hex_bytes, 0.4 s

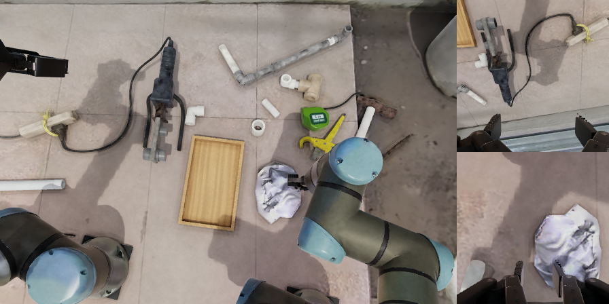R 202 787 104, 0 100 0, -100 0 9, 38. L -322 487 282, 9 89 45, -98 -2 22, 88. Camera 885, 0 97 24, 100 0 0

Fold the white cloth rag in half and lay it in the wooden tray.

80A80FAA68008007F4909800800800800800800000
